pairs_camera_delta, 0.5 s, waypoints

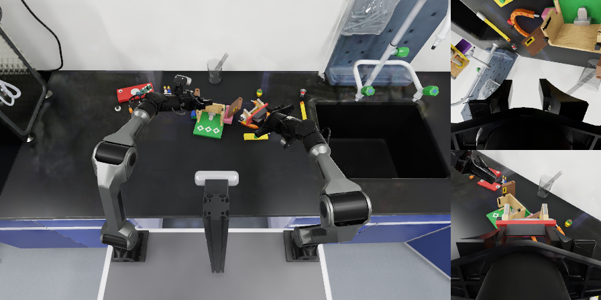R 130 -121 973, -50 -33 80, 76 -61 22, 58. L -78 -187 1059, 75 -15 65, -66 -31 69, 38. Camera 1038, 2 -50 -87

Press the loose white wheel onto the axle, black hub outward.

R: position x=-21 y=+2 z=-2 rotation rx=+4.3 ry=+1.6 rz=-12.5 grip=-41 | L: position x=-61 y=-25 z=+39 rotation rx=+2.7 ry=-7.2 rz=-1.9 grip=+1
